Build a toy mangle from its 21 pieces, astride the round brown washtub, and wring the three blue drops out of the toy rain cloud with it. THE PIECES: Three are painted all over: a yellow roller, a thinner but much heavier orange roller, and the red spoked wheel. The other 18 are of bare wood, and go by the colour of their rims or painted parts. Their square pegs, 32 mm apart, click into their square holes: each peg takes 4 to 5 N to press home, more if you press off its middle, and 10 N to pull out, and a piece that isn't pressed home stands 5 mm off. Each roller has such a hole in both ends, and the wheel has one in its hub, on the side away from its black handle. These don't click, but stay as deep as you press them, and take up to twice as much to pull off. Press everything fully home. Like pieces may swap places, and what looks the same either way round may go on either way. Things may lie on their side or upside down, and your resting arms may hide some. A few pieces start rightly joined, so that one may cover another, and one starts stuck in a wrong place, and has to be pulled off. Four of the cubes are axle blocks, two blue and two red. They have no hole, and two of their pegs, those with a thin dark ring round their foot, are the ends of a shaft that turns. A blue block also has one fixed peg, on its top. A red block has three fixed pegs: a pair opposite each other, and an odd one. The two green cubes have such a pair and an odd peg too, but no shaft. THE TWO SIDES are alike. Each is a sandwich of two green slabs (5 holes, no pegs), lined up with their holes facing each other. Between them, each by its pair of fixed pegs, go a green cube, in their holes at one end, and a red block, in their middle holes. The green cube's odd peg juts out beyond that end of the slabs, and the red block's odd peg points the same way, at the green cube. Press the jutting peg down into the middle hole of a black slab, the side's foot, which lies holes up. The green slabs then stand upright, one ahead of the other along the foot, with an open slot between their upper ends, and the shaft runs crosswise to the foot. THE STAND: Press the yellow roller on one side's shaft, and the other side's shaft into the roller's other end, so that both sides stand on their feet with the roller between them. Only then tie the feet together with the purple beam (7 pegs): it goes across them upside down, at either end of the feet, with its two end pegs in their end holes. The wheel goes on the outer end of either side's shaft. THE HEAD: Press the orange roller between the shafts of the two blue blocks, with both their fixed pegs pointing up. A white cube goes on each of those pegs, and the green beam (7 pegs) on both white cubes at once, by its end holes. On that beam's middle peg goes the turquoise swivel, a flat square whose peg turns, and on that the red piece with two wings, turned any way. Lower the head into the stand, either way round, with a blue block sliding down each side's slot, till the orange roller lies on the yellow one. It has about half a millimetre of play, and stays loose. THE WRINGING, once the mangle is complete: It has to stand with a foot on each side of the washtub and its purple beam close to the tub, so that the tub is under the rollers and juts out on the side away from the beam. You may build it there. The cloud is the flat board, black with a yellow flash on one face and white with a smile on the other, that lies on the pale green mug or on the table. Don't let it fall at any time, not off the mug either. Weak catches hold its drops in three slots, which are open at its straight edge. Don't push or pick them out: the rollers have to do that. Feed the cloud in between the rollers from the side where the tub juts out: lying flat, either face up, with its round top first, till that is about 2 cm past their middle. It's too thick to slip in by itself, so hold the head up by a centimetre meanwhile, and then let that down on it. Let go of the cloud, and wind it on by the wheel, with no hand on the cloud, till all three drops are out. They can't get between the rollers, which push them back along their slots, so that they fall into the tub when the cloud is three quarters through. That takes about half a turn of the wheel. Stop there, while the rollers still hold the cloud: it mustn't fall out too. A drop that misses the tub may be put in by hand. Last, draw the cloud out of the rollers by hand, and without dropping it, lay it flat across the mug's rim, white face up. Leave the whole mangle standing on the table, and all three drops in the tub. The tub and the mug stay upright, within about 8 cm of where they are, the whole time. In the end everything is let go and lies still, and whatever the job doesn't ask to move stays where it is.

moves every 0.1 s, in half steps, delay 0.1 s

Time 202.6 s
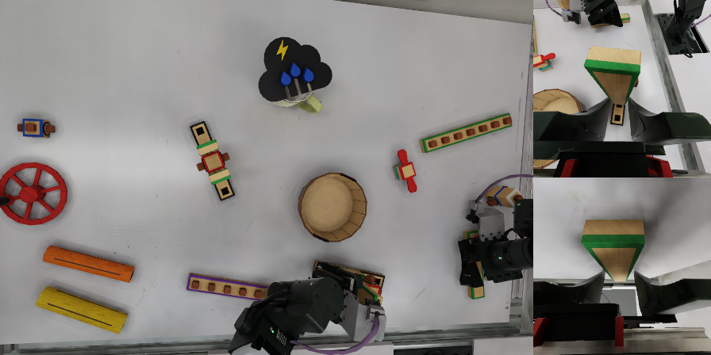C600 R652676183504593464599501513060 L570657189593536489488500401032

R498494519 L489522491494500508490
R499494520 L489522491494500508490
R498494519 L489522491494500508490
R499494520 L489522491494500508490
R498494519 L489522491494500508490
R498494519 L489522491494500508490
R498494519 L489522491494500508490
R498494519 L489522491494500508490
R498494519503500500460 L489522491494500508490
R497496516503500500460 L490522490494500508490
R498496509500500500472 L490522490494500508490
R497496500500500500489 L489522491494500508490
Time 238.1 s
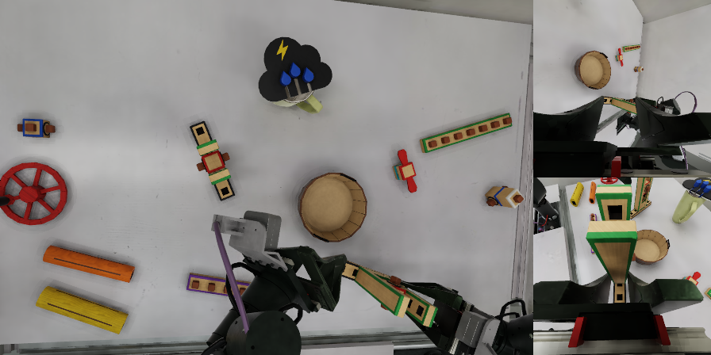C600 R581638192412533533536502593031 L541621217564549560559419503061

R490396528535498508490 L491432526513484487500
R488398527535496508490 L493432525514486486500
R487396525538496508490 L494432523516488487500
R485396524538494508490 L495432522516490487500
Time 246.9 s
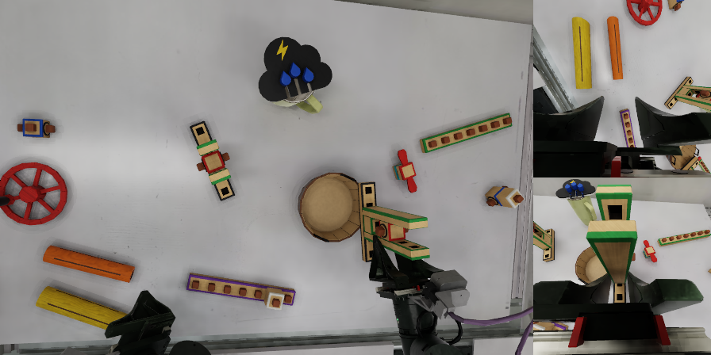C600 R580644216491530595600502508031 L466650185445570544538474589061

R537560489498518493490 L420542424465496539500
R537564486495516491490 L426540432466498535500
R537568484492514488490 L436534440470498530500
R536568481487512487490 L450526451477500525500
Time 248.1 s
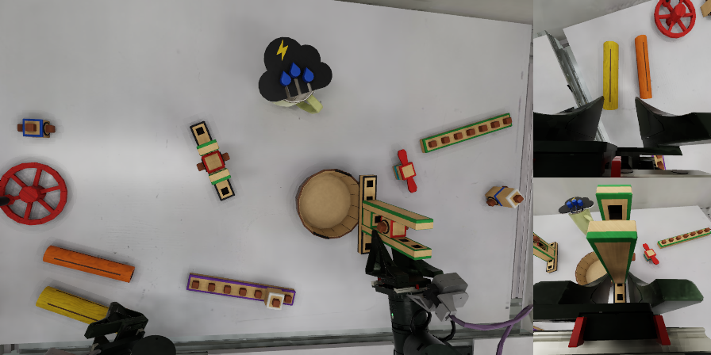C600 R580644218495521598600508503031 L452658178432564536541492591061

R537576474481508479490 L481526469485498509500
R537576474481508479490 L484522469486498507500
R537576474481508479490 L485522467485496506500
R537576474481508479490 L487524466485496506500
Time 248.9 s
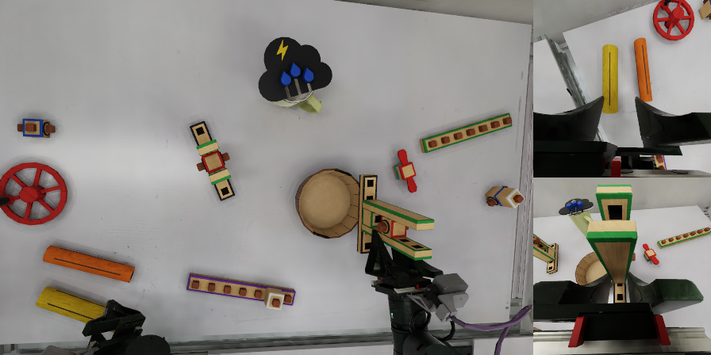C600 R580644218495520598600509503031 L451658179432563537542492591061

R534572474479504478490 L488524464485496506500
R534574474479504478490 L488524464485496506500
R534572474479504478490 L488524464485496506500
R534572474478504477490 L488526464485496506500
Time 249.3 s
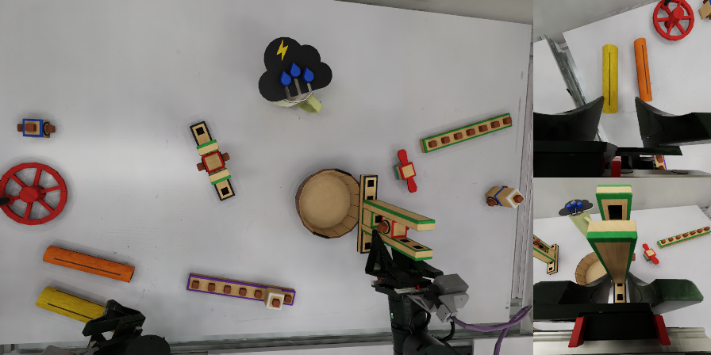C600 R580644218496520598599510502031 L451659179432563537542493591061

R533574475478504477490 L488522467485496506500
R533574475478504477490 L489512476489496504500
R536572475478504477490 L491504482492496504500
R536572475478504477490 L491504482492496504500
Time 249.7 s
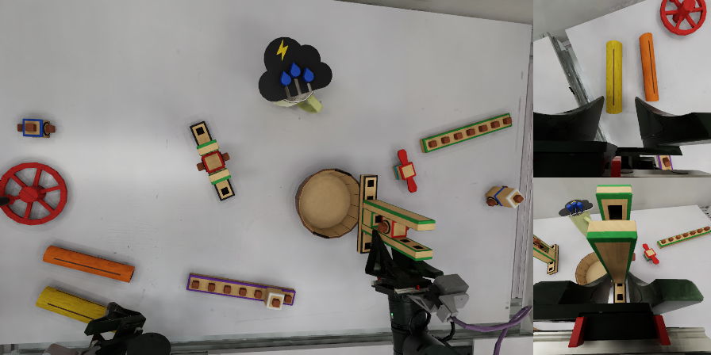C600 R580644218496520598599510502031 L450661176431564534541496591061

R536572475478504477490 L491504482493496505500
R534574474478504477490 L491504482493496505500
R534572474478506477490 L493504484493496505500
R533570475479504478490 L493504484493496505500
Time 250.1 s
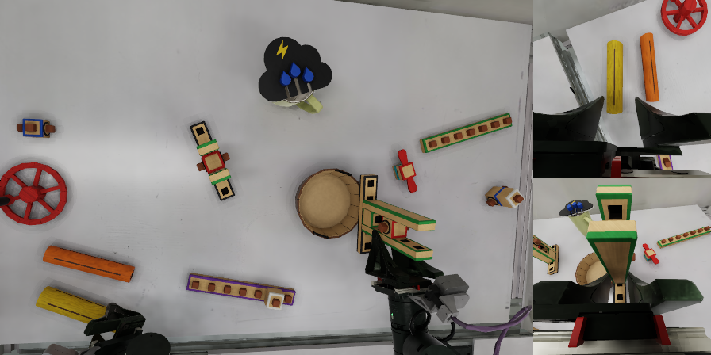C600 R580644218496520598599511502031 L450661176431564534541496591061

R532570477478504477490 L493504484493496505500
R532568477479504475490 L491504485493496505500
R532568477479504475490 L491504485495496503500
R532568477479504475490 L491504485495496503500
R532568477479504475490 L493504486495496503500
R532568477479502475490 L493504486495496503500
R532568477479502475490 L493504486495496503500
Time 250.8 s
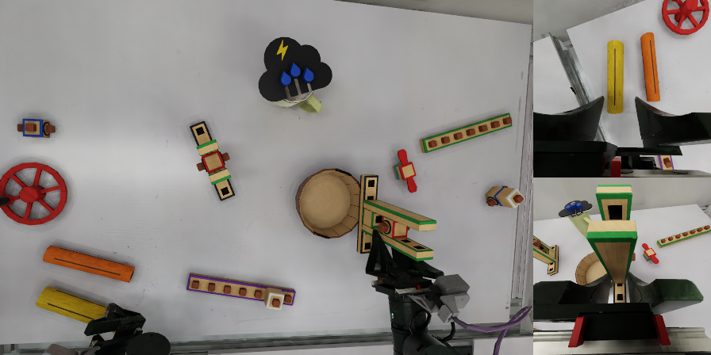C600 R580644218496520598599511501031 L450661176431564533541497591061

R529566477478502477490 L491504485495496503500
R527566476478502477490 L493504486495496503500
R526566478478502477490 L493504486495496503500
R529566477479502475490 L493504486495496503500
R528566479479502475490 L493504486495496503500
R528566479479502475490 L493504486495496503500
R529566477479502475490 L493504486495496503500
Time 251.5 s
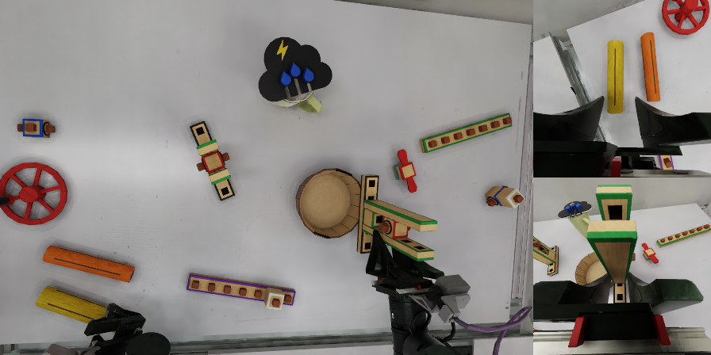C600 R581644218497519598599512501031 L450661176431564533541497591061

R529566477479502475490 L492502488496496505500
R528566479479502475490 L494502492
R528566479479502475490 L497500495
R528566479479502475490 L497500497
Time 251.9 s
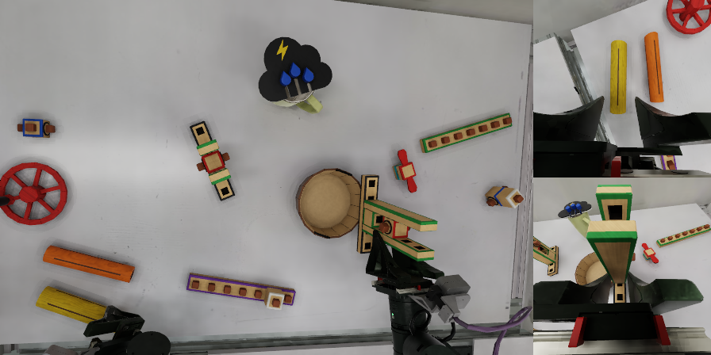C600 R581644218497519598599512501031 L450661175430564531540499592061

R528566479479502475490
R528566479479502475490
R500500500500500500490
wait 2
R501506498
R503506500
R501506498
R501506498
R503506500
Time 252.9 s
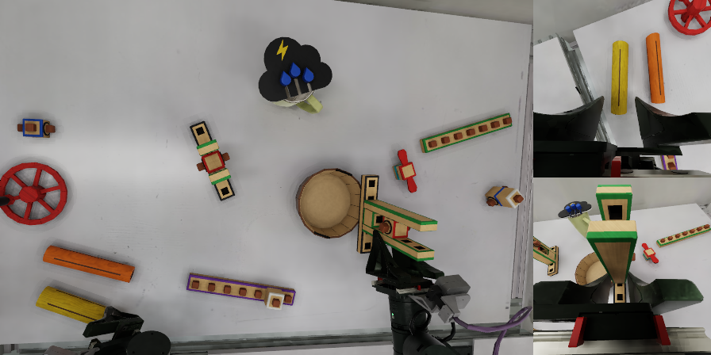C600 R581644218497519598599512501031 L449661174429564531540500592061

R501506498
R503506500
R503506500
R503506500
R503506500
R503506500
R503506500
R503506500
R501506498
R501506498
R501506498
R501506498
R501504498
R501504498
R500502500500500500490
R500500500
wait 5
R506496502 L496508502
R510490503500502500490 L490514502
R523482501497502495490 L479530506
R534476499492504491490 L471542513498504499500
R547488497486504483490 L476542519498508499500
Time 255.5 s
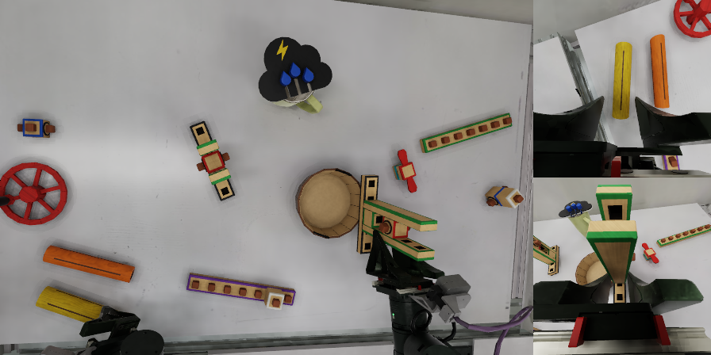C600 R581644217496521598599511501031 L446664173427562528537501593061

R551498498483506476490 L484534529501512496500
R532508503490504481490 L498518534504514495500
R505492509 L503508531505512494500
R488476518514500509490 L508506525502512494500
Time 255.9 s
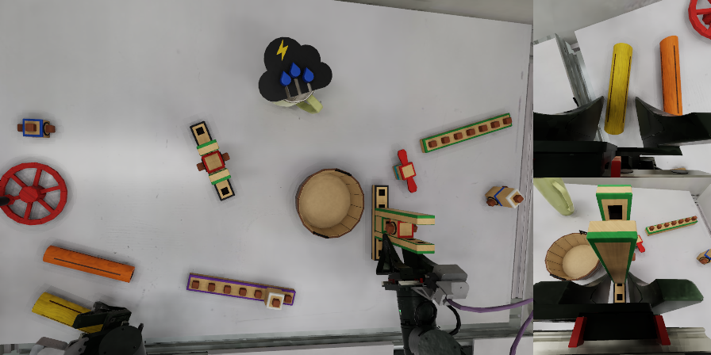C600 R589652214502536593600495499031 L442669174426562527536503593061

R485468521518500512490 L509506518502510494500
R485462521521502515490 L510506513501508493500
R485468519519502515490 L510508510501506493500
R485472519519502515490 L510506510501506493500
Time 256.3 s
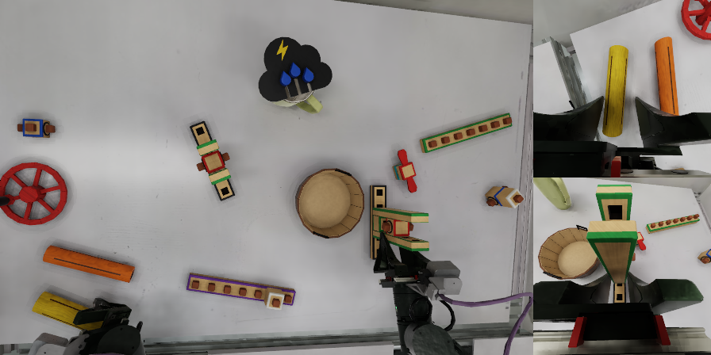C600 R589655214502536593600494500031 L442669175426561529538502592061

R489476517517502514490 L509506508501506493500
R490480515515502513490 L509506508501506493500
R491482514514502511490 L509506508501506493500
R491482511512500510490 L509506508501504493500
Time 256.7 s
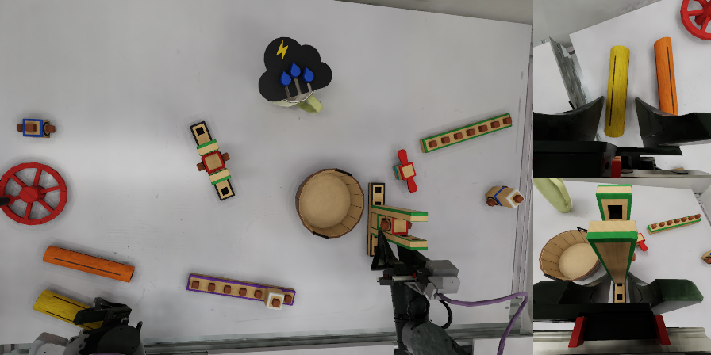C600 R589656215502534594600496499031 L442669175426561529538502592061

R492482509511500509490 L509506508501504493500
R492482509511500509490 L509506508501504493500
R492480509509500508490 L509506508501504493500
R494480508509500508490 L509506508501504493500
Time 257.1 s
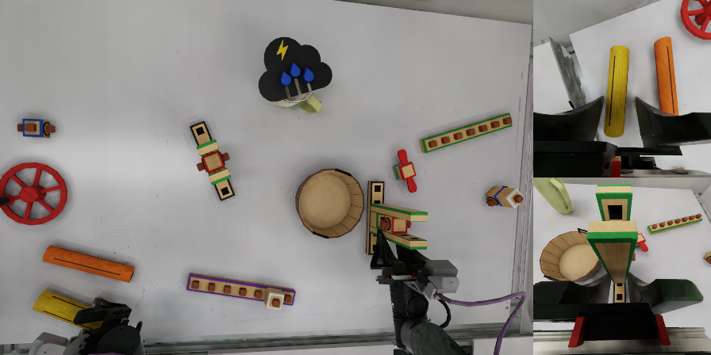C600 R588656216502533594600497499031 L442669175427561530539502592061

R494480508508500506490 L509504508501504493500
R492480506508500506490 L505502507
R494480508508500506490 L503500505
R494480508508500506490 L502498504
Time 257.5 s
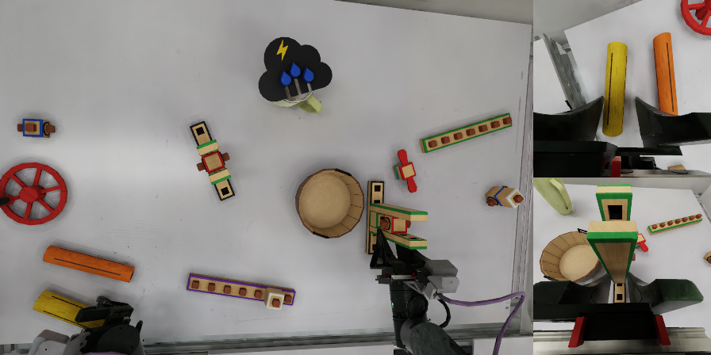C600 R588656216502533595600497499031 L443670176429563530540501592061

R494480508508500506490 L502498504
R494480508508500506490 L502498504
R494480508508500506490 L502498504
R494480508508500506490 L502498504
R494480508508500506490 L502498504
R494480508508500506490 L502498504
R495482506508500506490 L502498504
R495482506508500506490 L500498503
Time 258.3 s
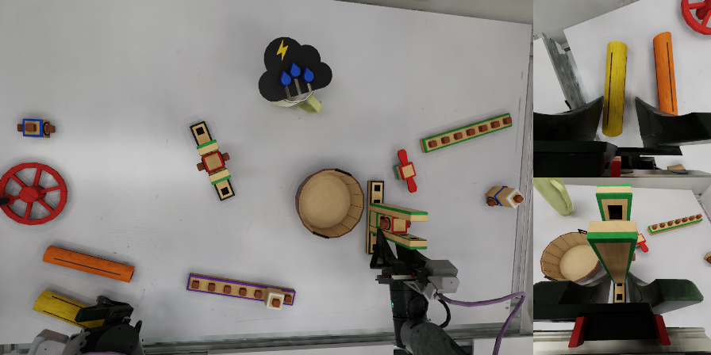C600 R588656216502532595600497499031 L443670176429564530540500592061

R495482506506500505490 L500498503
R495482506506500505490
R495482506506500505490
R495482506506500505490
R495482506506500505490
R495482506506502505490
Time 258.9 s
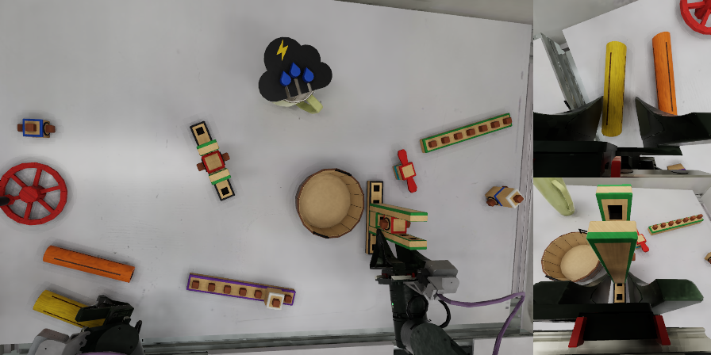C600 R588656216501532595600498499031 L443670176429564531540500592061

R495482506506502505490
R496482507506502505490
R495482506506502505490 L499498502500500500465
R492482506506502505490 L500498500500500500465
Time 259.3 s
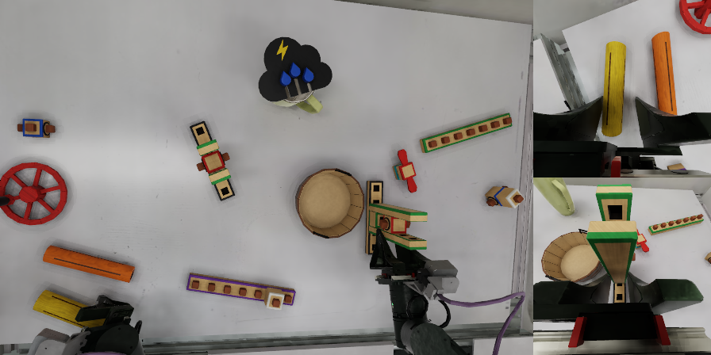C600 R588656216501532595600498499031 L443670176429564531540500591056

R486484507506502505490 L500498500500500500475
R480484509506500505490 L500498500500500500489
R475486508506500505490 L500498500500500500488
R474486510505502504490 L500498500500500500488
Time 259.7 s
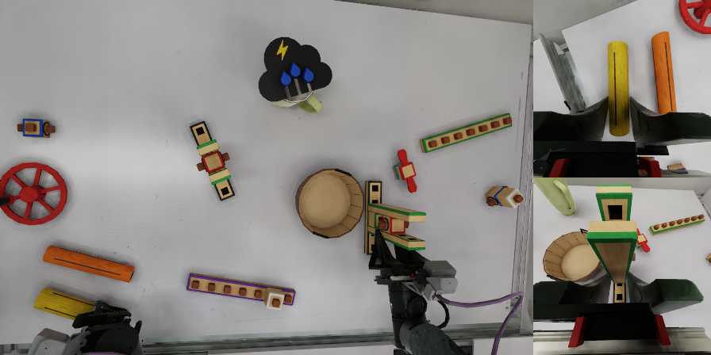C600 R587656216501532595600498500031 L443670176429564531541500591038

R474486510
R474490510
R478496511
R482496509503500505490
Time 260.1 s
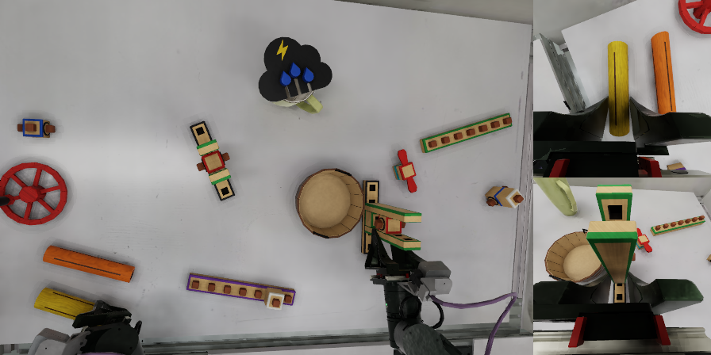C600 R586656216501531595600497500031 L443670176430564531541500591038

R485498509
R486496507
R488498505
R489496504
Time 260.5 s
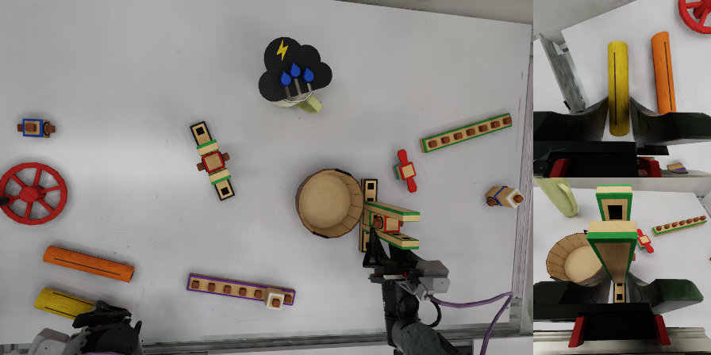C600 R585657216501530595600498499031 L443670176430564531541500591038

R489498504
R489496504
R489496504
R490496502
R490496502
R490496502
R490496502
R490496502
R490496502
R490496502
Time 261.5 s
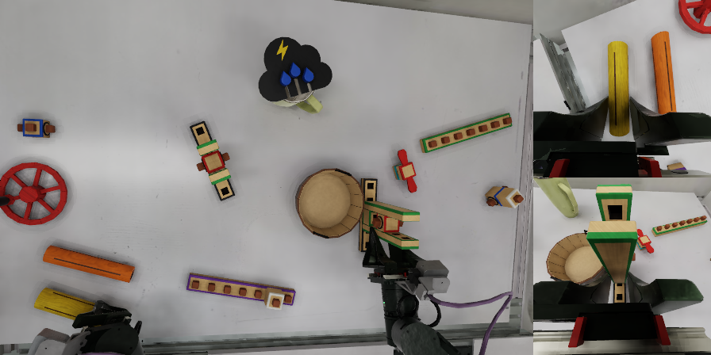C600 R585657216501530596600498499031 L443670176430564531541500591038

R492498504
R495498503
R497498503
hold
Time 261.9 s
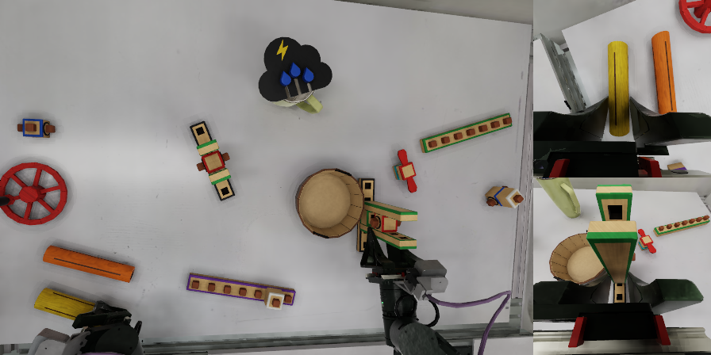C600 R583657217500530595600499500031 L443670176430564531541501591038

hold
hold
hold
hold
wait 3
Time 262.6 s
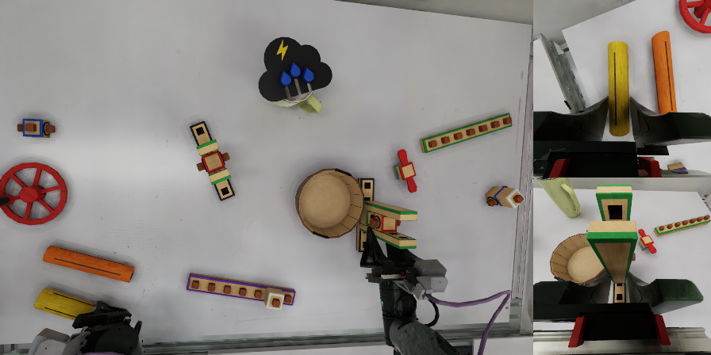C600 R583657217500530595600499500031 L443670176430564531541501591038

hold
R502498501500502500516 L499490502
R502498501500502500516 L499482502
R502498501500500500514 L499456504
R504502498 L500436503
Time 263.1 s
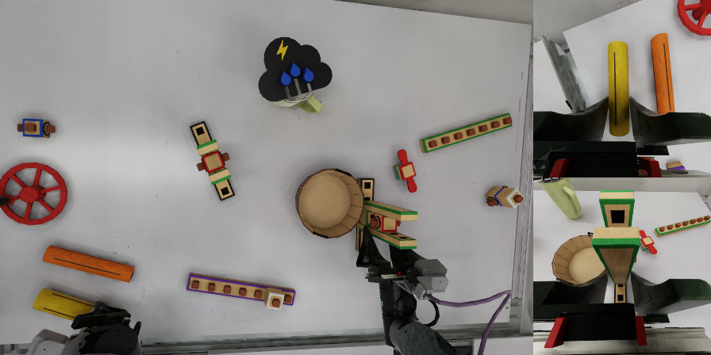C600 R583656217500529596600500500046 L443668177430564531541500591038

R508506496 L505422509496506499490
R507506498 L511420515491512498490
R508506496 L514438511487516497490
R507502488 L520444514483520496490
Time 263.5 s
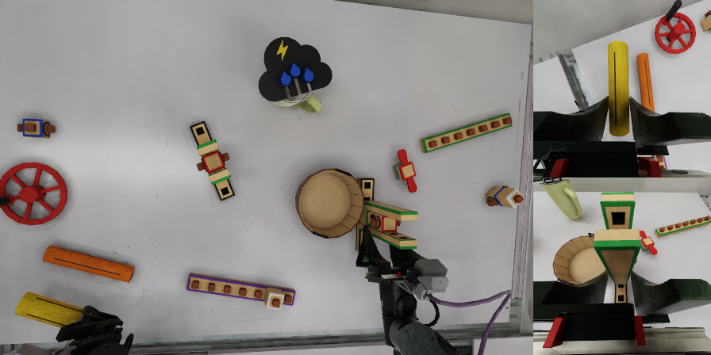C600 R583656217500529596600500500046 L443654181429562535542497591038

R506500479 L526446516479526494490
R507498475 L527450517482526493490
R510490459 L531446523485530493490
R517488444 L535446524482534493490
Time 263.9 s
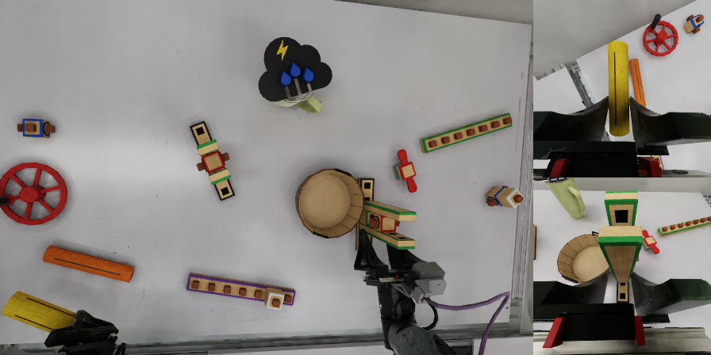C600 R581655216498529596600501502046 L445643184432564537548501587038

R523492441498506496500 L535454521482532493490
R534504445493508486500 L537448528482534493490
R545518454489510476500 L540448527482538493490
R547526461487510471500 L538456523485536493490
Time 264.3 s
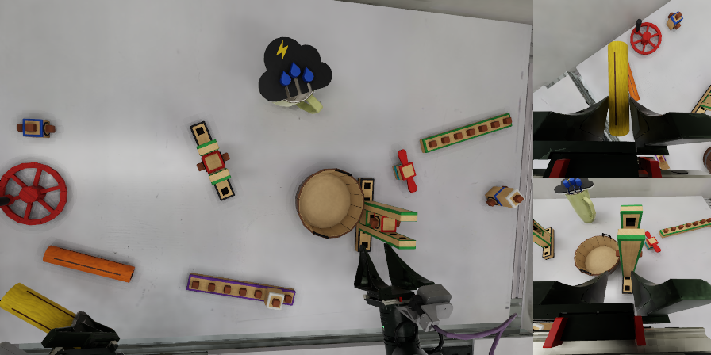C600 R579649209495528596600504504046 L448632188438567541559505580038

R548520467487506466540 L542450527487540494490
R549510475486504460540 L547452528485544493490
R545502483489504463528 L545456527485542493490
R547494487489502457500 L549452532487546494490
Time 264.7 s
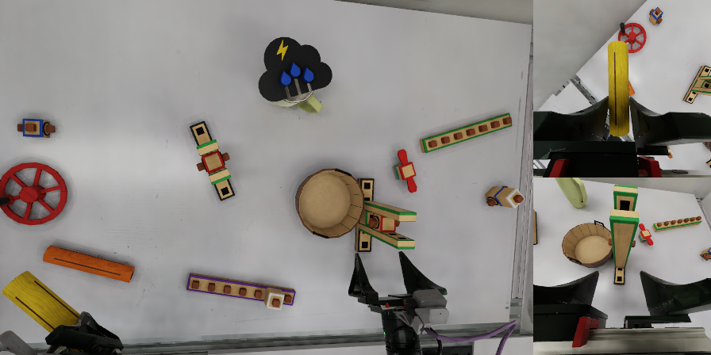C600 R582651205499534594600492504086 L452623193446570547571508569038

R554494488485500449500 L554454532484550495490
R550498489487500456500 L549468525485544496490
R554494490484498450500 L554466529488548495490
R559494488482494446500 L557468528487552497490
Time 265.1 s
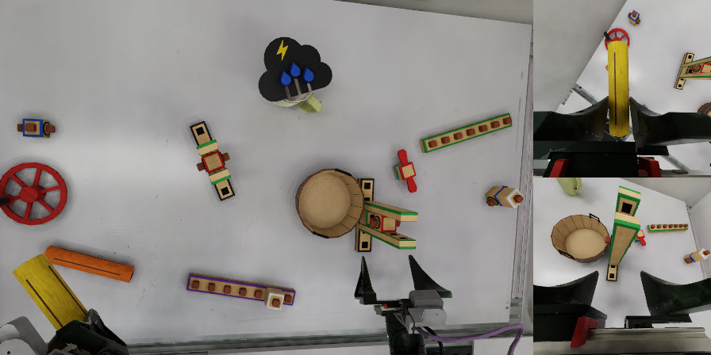C600 R585650204502539592597477507086 L457614199456573553583511554038

R563490489477492440500 L566460536487560497490
R564486488475488438500 L571456543490564497490
R563488487470484439500 L574464540490566497490
R562492484468482438500 L575470538490566497490
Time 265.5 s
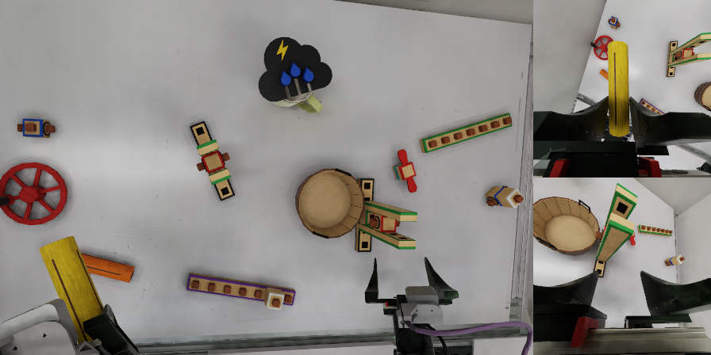C600 R590647204508545589589457513086 L464607205469575558594513533038

R564492482464480440500 L578476538491566498490
R562492481463478441500 L580480537494568498490
R562490481462478443500 L582484536496568499490
R561488480462476446500 L582484536498568499490
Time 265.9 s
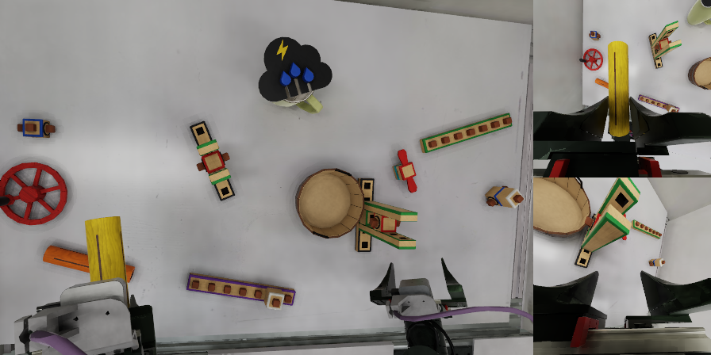C600 R596644203513555583575440528086 L473602211486577562599515505038

R559488479459474449500 L585486538501568498490
R557490477455472450500 L588488538503568497490
R556490476453470454500 L590492538504568498490
R554490475451470455500 L594492540505570497490
